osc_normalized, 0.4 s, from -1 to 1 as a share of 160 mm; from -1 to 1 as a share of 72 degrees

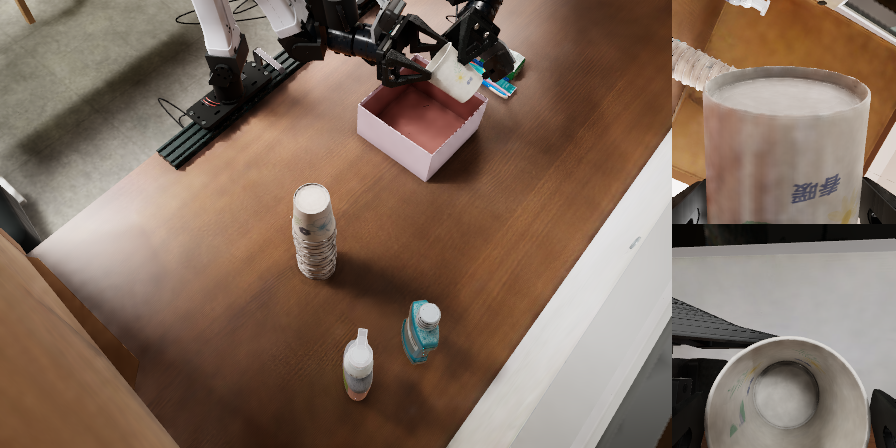R 380 -83 263, 97 22 12, 22 -97 1, 75. L 408 -68 249, 25 -97 -2, 45 10 89, 69. Camera 665 -661 871, -30 35 -89, 76 65 0

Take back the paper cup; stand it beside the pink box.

[0.016, -0.075, -0.009, -0.002, 0.005, 0.004, -0.45, 0.000, 0.000, 0.000, 0.000, 0.000, 0.000, -0.93]
